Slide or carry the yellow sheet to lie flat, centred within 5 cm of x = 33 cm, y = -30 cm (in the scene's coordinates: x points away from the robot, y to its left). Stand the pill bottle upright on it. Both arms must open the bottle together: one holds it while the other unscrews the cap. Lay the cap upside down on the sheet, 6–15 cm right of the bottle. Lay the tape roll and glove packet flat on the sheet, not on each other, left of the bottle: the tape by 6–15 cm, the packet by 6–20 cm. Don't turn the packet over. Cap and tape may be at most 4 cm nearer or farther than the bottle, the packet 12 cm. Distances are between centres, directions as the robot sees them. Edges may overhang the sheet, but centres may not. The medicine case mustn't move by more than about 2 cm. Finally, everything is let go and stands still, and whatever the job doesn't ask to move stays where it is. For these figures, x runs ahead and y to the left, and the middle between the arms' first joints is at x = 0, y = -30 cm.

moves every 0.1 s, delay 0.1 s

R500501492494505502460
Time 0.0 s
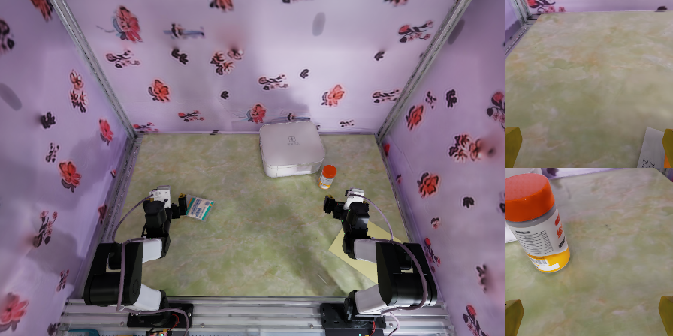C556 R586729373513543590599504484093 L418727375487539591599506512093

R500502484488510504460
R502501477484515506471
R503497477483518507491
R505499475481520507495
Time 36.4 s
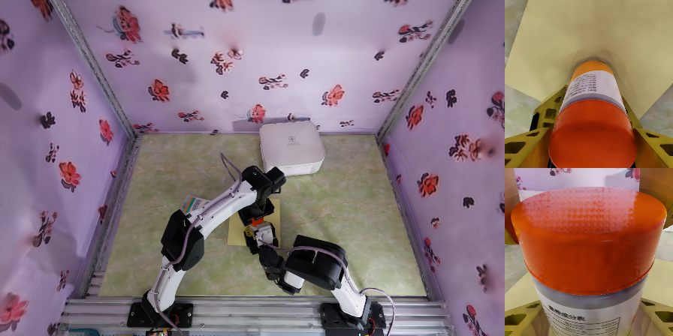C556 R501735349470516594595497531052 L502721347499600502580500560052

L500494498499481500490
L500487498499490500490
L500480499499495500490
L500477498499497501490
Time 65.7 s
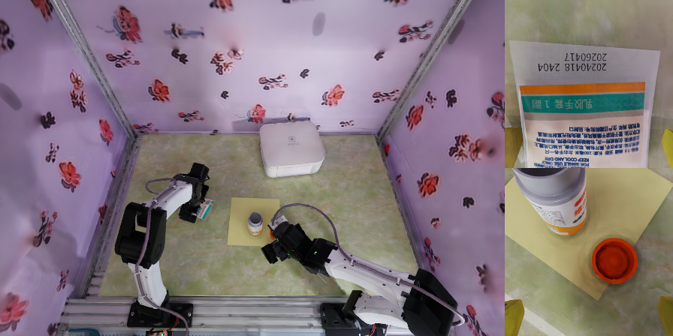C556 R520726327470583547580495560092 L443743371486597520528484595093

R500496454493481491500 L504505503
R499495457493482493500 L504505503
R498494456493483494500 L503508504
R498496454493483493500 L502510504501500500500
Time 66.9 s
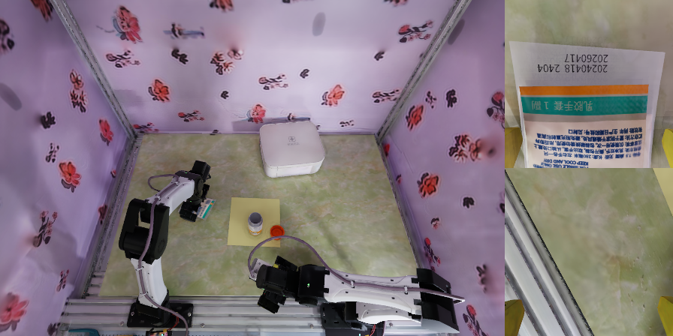C556 R510725292468592522539492592092 L443744372484598514528491596093

R499504465494492493500 L502512504496500500500
R500504465494492493500 L502511503497500500500
R499504462494491492500 L503511504497500500500
R496504454493488491500 L503511504496500500500
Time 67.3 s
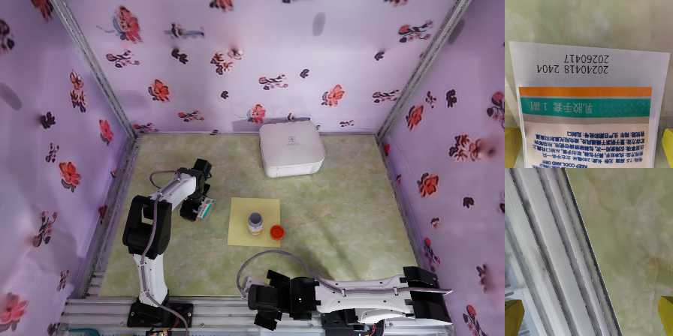C556 R506726282469594516526492596092 L443744372483598509528496596093

R500504465494492492500 L503511504497500500500
R502504466494492492500 L502510505497500500500
R502504463494491491500 L502510505497500500500
R499504457494489490500 L502510506496500500500
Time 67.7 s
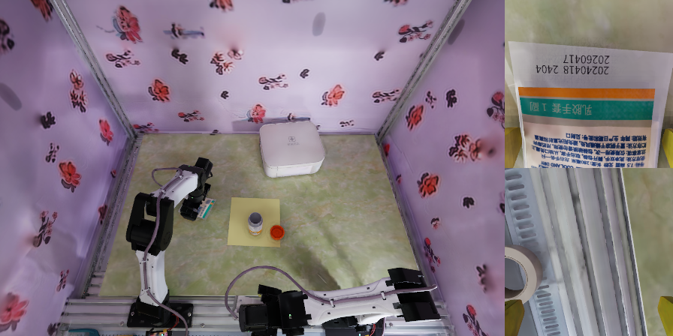C556 R502727271472596509514495599092 L443745373482598505528500596093

R501504465494491491500 L502510503496500500500
R505504471495493492500 L502510499496500499500
R507504476496494492500 L501511496497500499500
R507503476496493492500 L501510495497500499500
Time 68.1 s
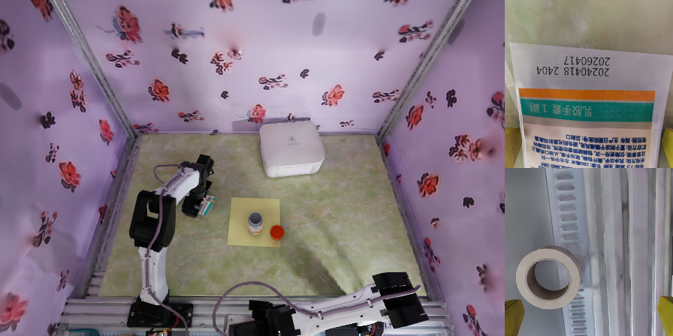C556 R498728261474597503504498600092 L444745375481598506528500596093

R507503478496494492500 L502511495497501499500
R508503481497495492500 L502510495497501499500
R509502484497495492500 L502510495497500499500
R510503486498495493500 L501510495497500499500
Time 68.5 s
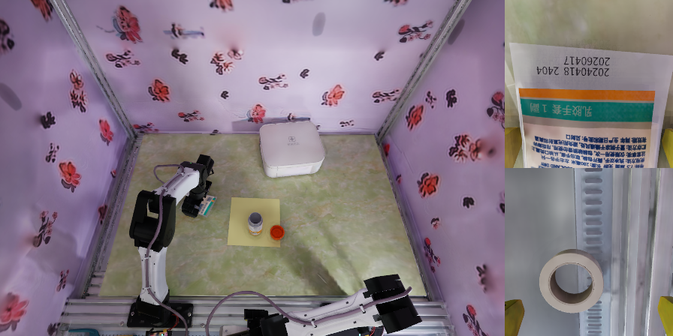C556 R496728256476597500499500600092 L444745375481598506528500596093

R511502487498495493500 L501510495497500499500
R511503487498495493500 L501510495497500499500
R510502487498495493500 L502510495497501499500
R511502490498496493500 L502511495497501499500
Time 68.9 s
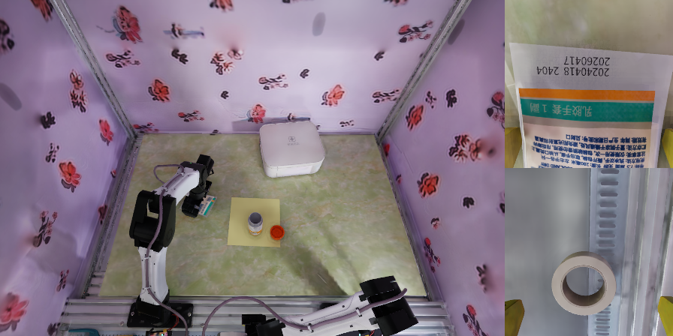C556 R495728253477597498496501600092 L444745375481598506528500596093

R512502493499497493500 L502510495497500499500
R513502495499498493500 L501510495497500499500
R513502496499498494500 L501510495497500499500
R513502496499498494500 L501511495497500499500
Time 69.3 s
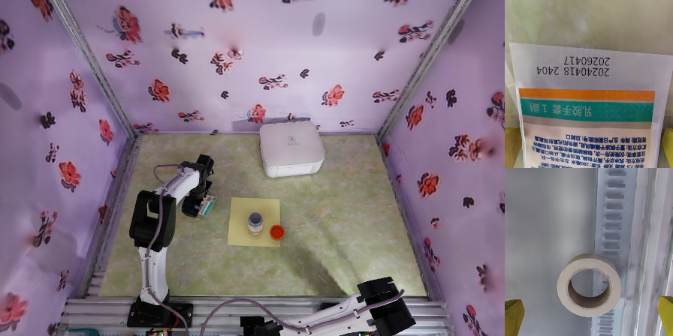C556 R495728252478597498495501600092 L444745375481598506528500596093

R513502496499498494500 L502510495497501499500
R513502496499498494500 L502510495497501499500
R513502496499498494500 L502510495497500499500
R513502496499498494500 L501510495497500499500
R511502496499498495500 L501510495497500499500
R508501498499499496500 L501510495497500499500
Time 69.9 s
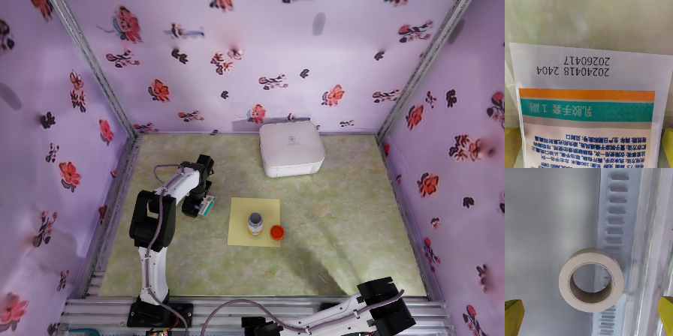C556 R497729251481598497494502600092 L444745375481598506528500596093

R504500499 L502510495497500499500
R502500500 L502510495497501499500
L502510495497500499500
L501511495497500499500
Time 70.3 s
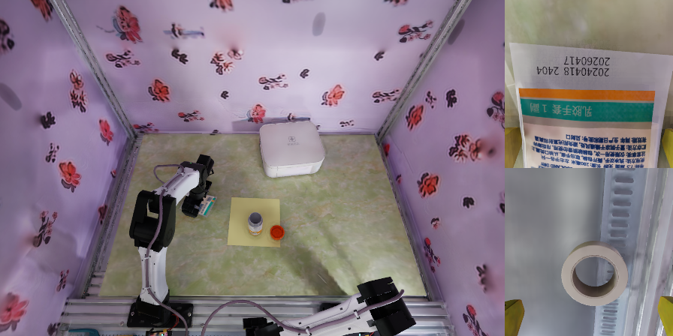C556 R498729251483598496493503600092 L444745375481598506528500596093

L501510495497500499500
L501510495497500499495
L502510495497501499495
L502510495497500499490
L502510495497500499490
L501511495497500499490
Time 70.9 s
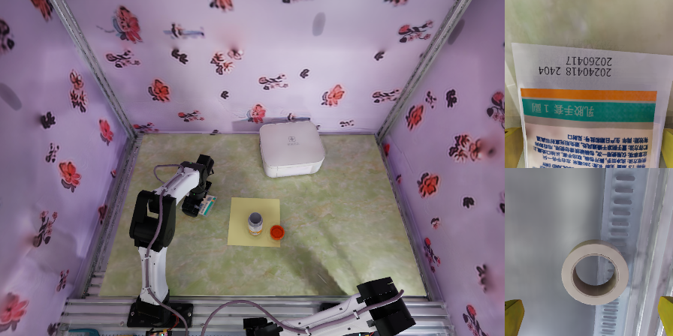C556 R498729251483598496493503600092 L444745375481598506528500596089

L501511495497500499495
L501510495497500499495
R500509501501500497500 L502495495497501499495
R500517501502500494500 L502481495497501499505
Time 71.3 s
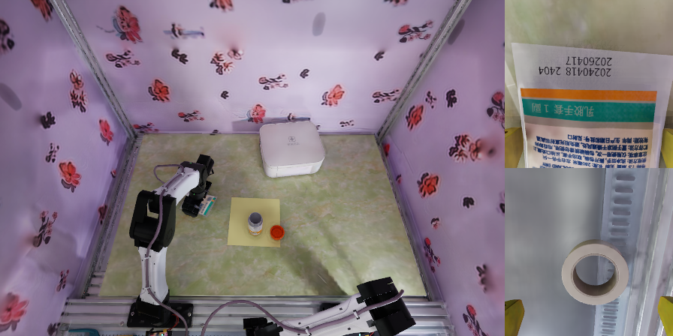C556 R498729251484599496493503600092 L444745375481598506528500596089

R500525501503500492500 L502466495497500499500
R501518501502500494500 L501469493496500499500
R501517501502500495500 L507464489496507500500
R500518501502500495500 L513460486495513500500
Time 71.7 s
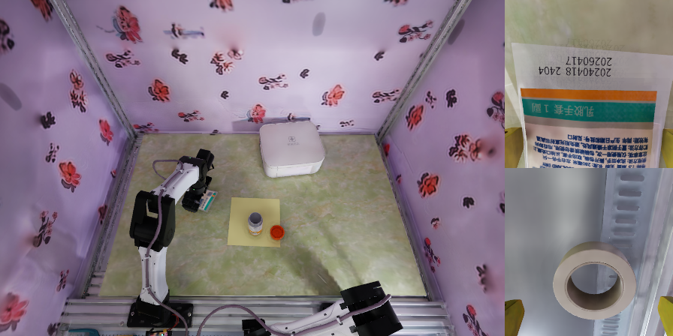C556 R498736251492600498493501600092 L444739378482598507528499596089

R499515501502500495500 L511464486496512500500
R500518502502500494500 L517469489497518499500
R500518501502500495500 L519476487496522499500
R500513501501500496500 L524478489497526499500
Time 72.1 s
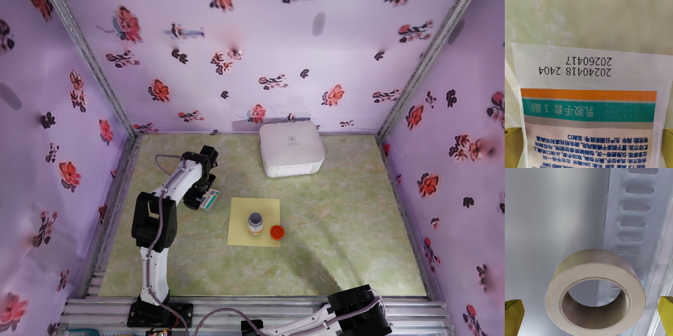C556 R498742251498600500493500600092 L449734377482598506540502592089

R501509501 L528479493499529499500
R500502501 L529481493499530498500
L529482495499530498500
L529482498500530498500
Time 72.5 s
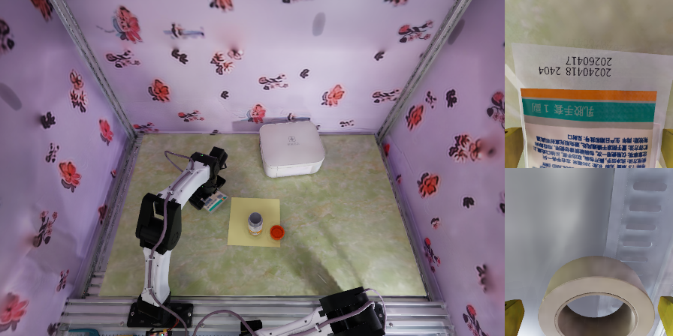C556 R499744251501600501492499600092 L457733376483598509562504578089

L530483499500530497500
L531487498500531497500
L531489498499531497500
L532490500500531497500
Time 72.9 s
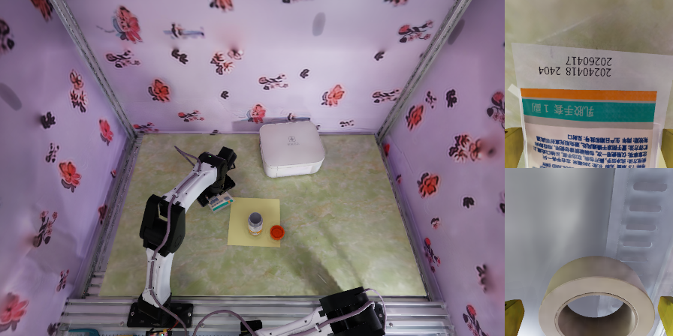C556 R499744251501600501492499600092 L465731375486598513581504559089

L533491502500531497500
L533495502499531497500
L533498501499531497500
L532504498501527496500
